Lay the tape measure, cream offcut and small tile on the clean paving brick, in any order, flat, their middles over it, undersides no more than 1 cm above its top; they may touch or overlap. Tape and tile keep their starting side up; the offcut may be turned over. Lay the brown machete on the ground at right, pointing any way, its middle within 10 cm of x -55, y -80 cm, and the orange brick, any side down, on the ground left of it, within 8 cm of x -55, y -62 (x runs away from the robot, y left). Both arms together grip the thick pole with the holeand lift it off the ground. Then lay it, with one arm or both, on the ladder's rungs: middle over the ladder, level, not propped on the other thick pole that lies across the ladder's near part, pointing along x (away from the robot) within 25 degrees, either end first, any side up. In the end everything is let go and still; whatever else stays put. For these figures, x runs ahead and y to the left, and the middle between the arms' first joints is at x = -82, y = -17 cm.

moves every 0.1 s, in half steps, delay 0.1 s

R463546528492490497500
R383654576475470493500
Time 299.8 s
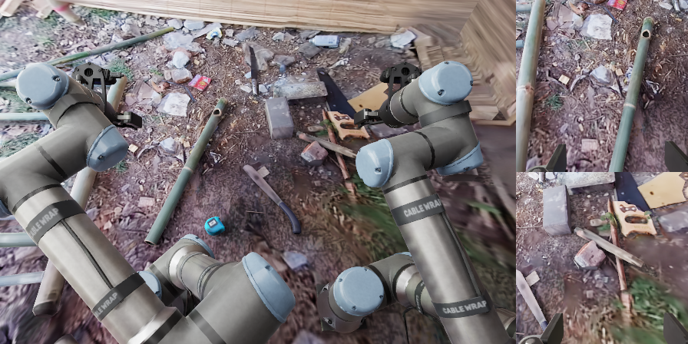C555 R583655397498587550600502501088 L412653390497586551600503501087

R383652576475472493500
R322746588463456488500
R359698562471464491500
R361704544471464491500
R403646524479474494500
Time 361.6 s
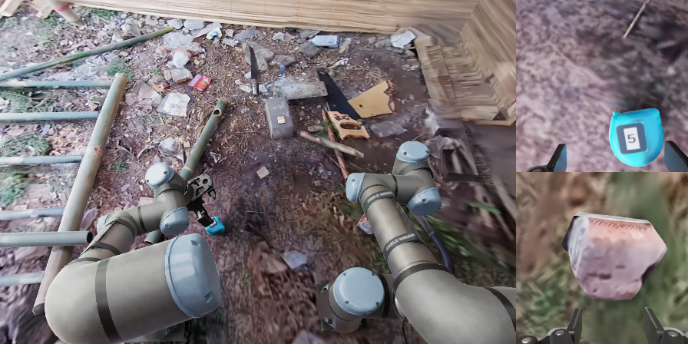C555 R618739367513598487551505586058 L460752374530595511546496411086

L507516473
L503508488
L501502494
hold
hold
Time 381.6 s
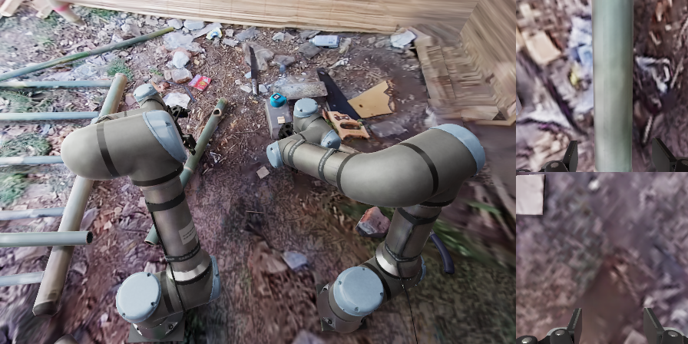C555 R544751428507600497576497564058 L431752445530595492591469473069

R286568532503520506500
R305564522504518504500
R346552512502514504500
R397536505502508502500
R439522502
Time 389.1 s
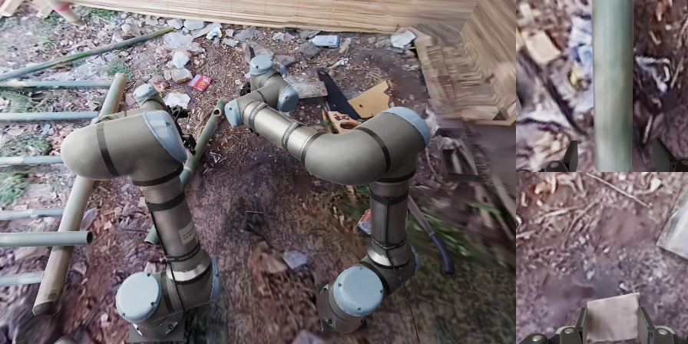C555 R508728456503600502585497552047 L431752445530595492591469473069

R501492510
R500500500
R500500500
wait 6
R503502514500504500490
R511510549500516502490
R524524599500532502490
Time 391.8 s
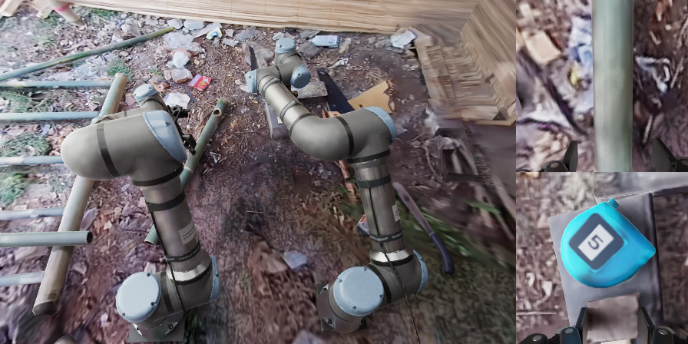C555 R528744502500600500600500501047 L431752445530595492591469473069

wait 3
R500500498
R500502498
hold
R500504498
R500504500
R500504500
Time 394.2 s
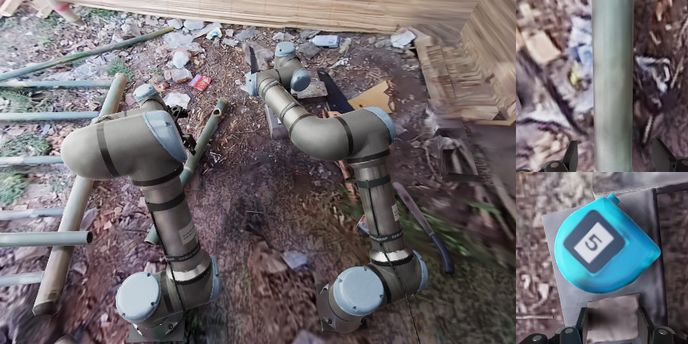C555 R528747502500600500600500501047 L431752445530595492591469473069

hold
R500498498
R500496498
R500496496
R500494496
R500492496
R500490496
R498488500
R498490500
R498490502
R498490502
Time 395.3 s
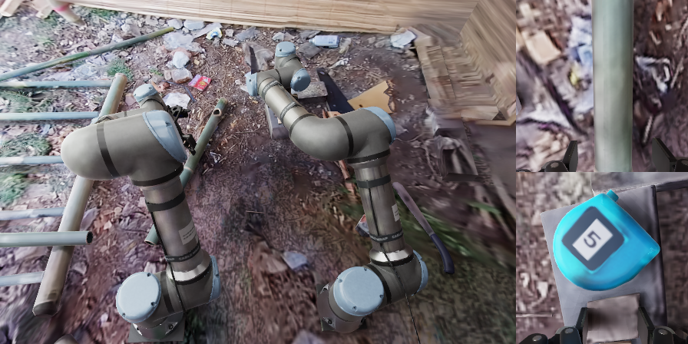C555 R528747501500600499600500501047 L431752445530595492591469473069

R498490502
R498492502
R498492502
R498494502
R500496500
R500496500500500500517
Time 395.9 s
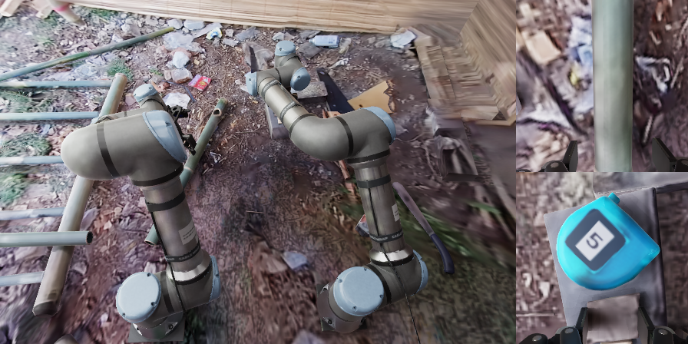C555 R528746501500600499600500501047 L431752445530595492591469473069

R500498500500500500517
R500500500500500500517
R500500500500500500517
R482466500500500500519
R464432500500500500507
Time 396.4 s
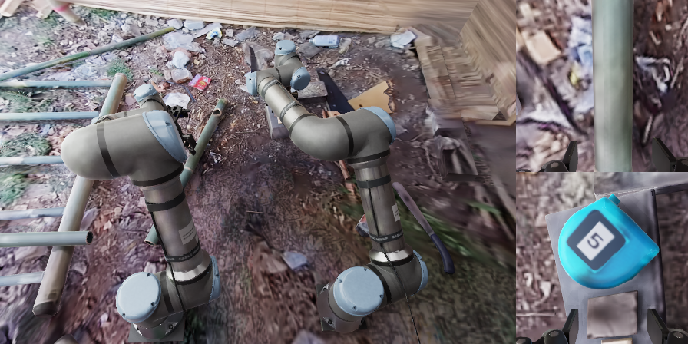C555 R528745501500600500600500501064 L431752445530595492591469473069

R466434500500500500507
R472448501500500500507
R484468500
R492484499
R496492500
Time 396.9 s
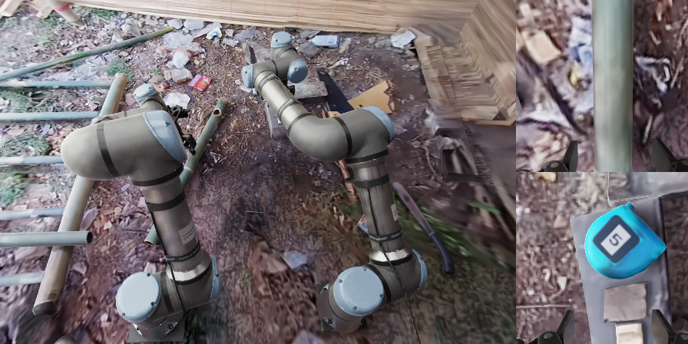C555 R524738502500600500600500501071 L431752445530595492591469473069

hold
hold
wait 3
R482508502502502502500
R427520502505510509500
R351540502508518517500
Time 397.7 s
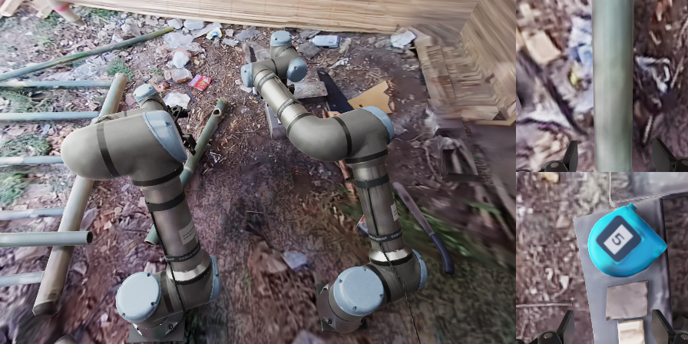C555 R523737502500600500600500501071 L431752445530595492591469473069

R270560492511528527500
R296558491508524523500
R249566476507530531500
R221568459504532535500
R273556460503526528500
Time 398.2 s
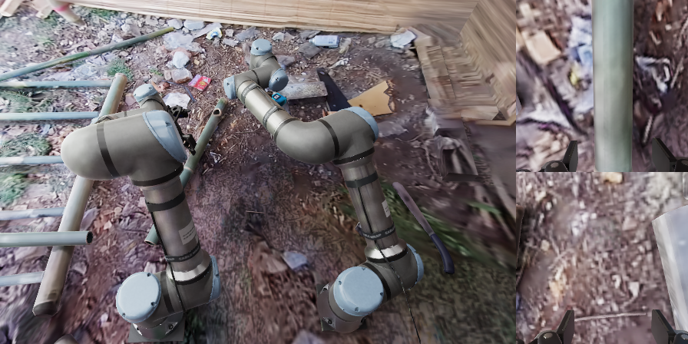C555 R494743501488599506599512489071 L431752445530595492591469473069

R260558447501526532500
R277552440497524530500
R313546444497520526500
R366534456496514518500
R419526469497508512500
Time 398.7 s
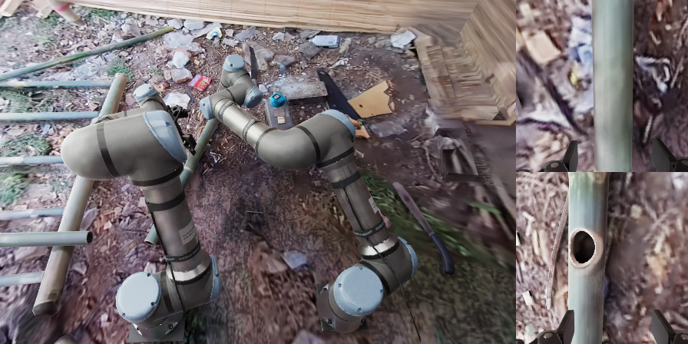C555 R459750494474596509593528476071 L431752445530595492591469473069

R458518481497504506500
R481514490
R490512495
R496510496
R498510498
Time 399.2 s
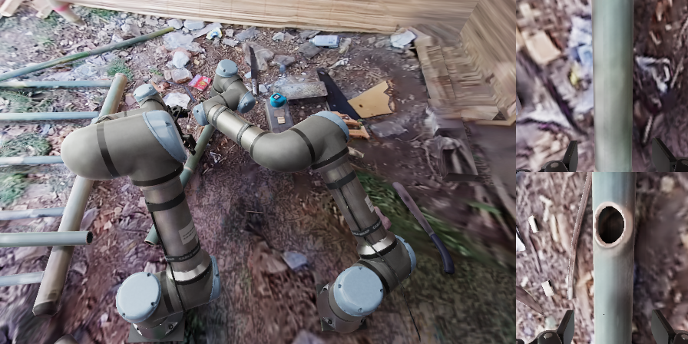C555 R451751491470595509591531473071 L431752445530595492591469473069

R500506498
R502504500
hold
hold
hold
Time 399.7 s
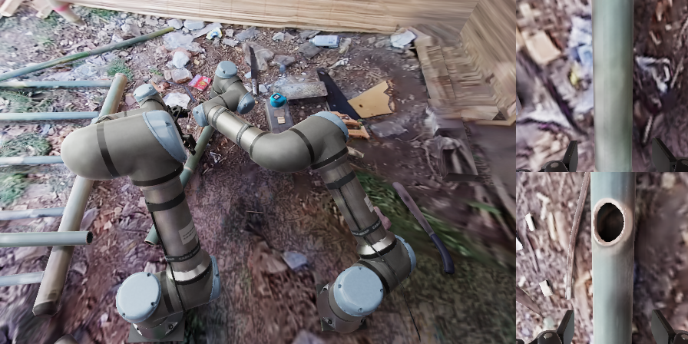C555 R451753491470595509591531473071 L431752445530595492591469473069

hold
R500508500 L504508496
R498516500 L509518493
R496526502 L511526493
R492532501 L513534493
R490536503 L515538494
R488538503 L515540495
R486538503 L515542495
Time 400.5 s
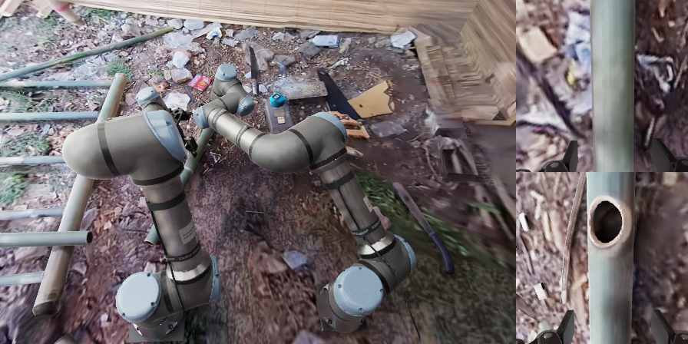C555 R451756491471595509591531473071 L433756444530595492591469473069

R485536505 L515542495
R485534505 L515540495
R487532505 L513540495
R489524505 L510532497
R492518503 L508524497
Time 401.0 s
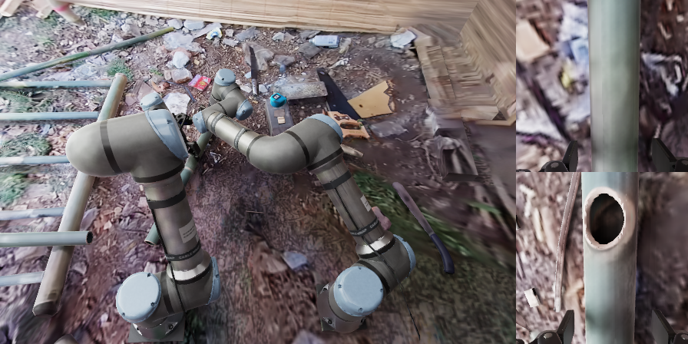C555 R449762492471595509591531473071 L434762444530595492591469473069

R492510503502500500488 L506516499500500500488
R494504501502500500488 L504510498500500500488
R496500502502500500488 L502506498500500500488
R496500502 L502504498
hold
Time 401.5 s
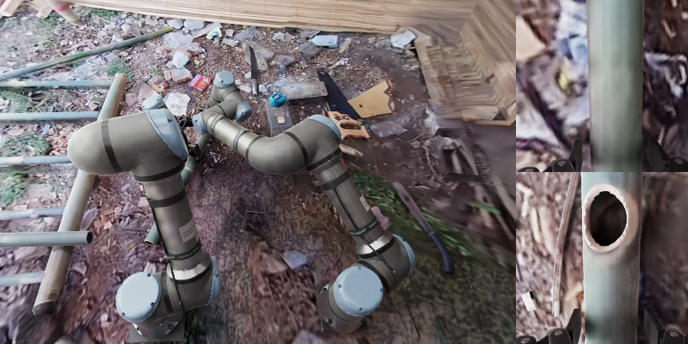C555 R449764492471595509591531473059 L435764443530595492591469473059

hold
hold
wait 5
R500498500500500500460 L500498502500500500460
R500498500500500500460 L500498502500500500460
R500498500500500500460 L500498502500500500460
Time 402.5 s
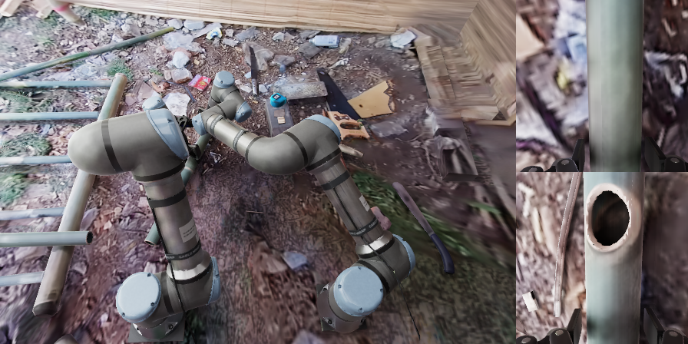C555 R448764492471595509591531474058 L435764443530595492591469473057

hold
R500498500500500500460 L500500500502500500460
R500498500500500500460 L500500500502500500460
R500498500500500500460 L500500500502500500460
hold
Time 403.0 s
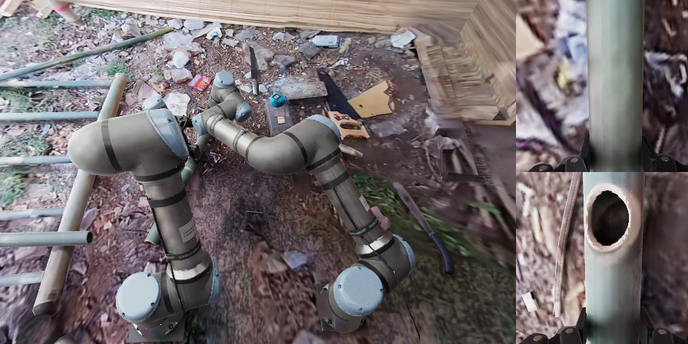C555 R448764492471595509591531474047 L435764443530595492591469473046

hold
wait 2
R500492500 L500492500
R500484500 L500484500
R500460500 L500460500
R500438500 L500438502
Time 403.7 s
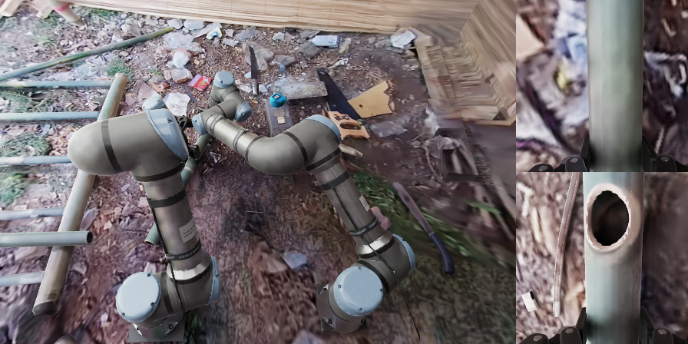C555 R448764492471595509591531473047 L435764443530595492591469473046

R498408500 L500408502
R498386500 L500388502
R498370500 L500372502
R498362500 L500362502
R498368500 L500368502
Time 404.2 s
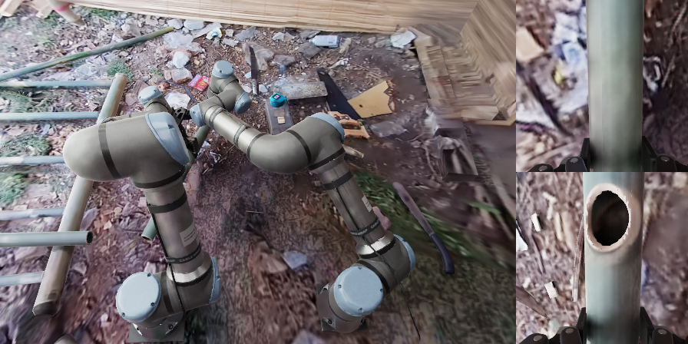C555 R448751492471595509591530473047 L435751443530595492591469473046

R498376500 L500376502
R498400500 L500400502
R498422500 L500422502
R498448500 L500448502
R498466500 L500468502
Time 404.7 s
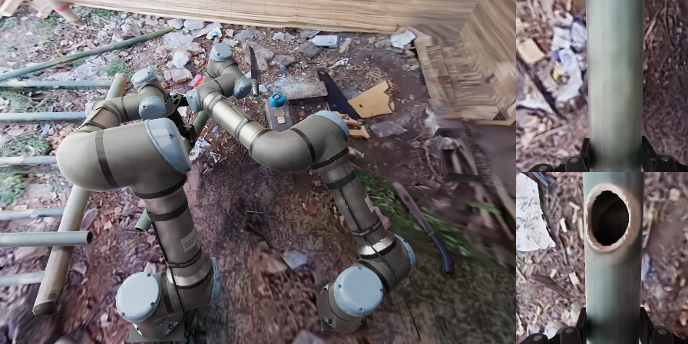C555 R448734492471595509591530473047 L435734443530595492591469473046

R498480500 L500480502
R498488500 L500488502
R498492500 L500492502
R498492500 L500494502
R498494500 L500494502
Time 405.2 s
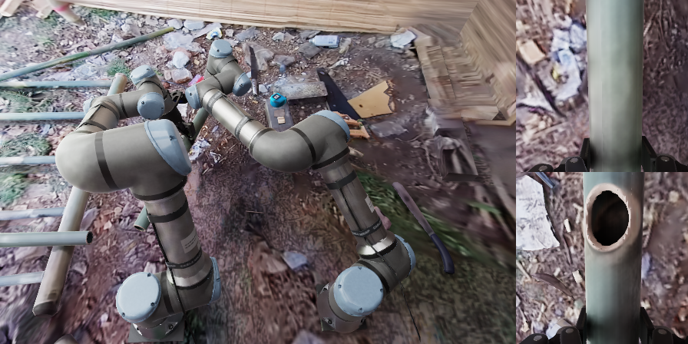C555 R448732492471595509591530473047 L435732443530595492591469473046

R498494500 L500494502
R498494500500500500540 L500496502
R498494500500500500540 L500496500
R498494500500500500540 L500496500
R498494500500500500540 L500496500
R504476498500500500533
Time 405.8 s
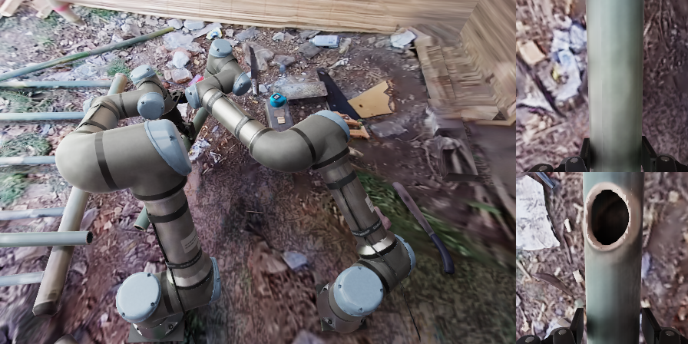C555 R448732492471595509591530473062 L435732443530595492591469473046

R511456495500500500518
R522430486
R533406477
R540396462
R548396449
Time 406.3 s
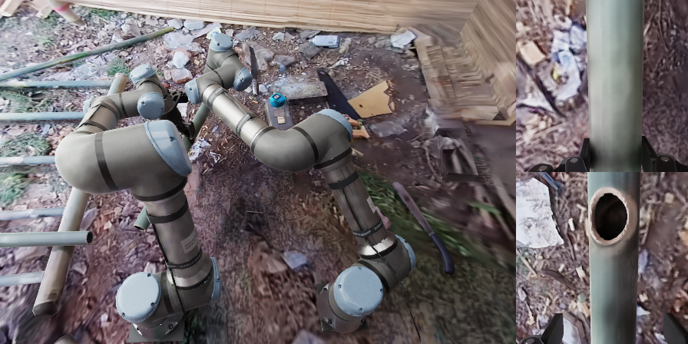C555 R450724491471595509591530473088 L435732443530595492591469473046

R546406443
R542414442
R533440457
R521462470
R512478483
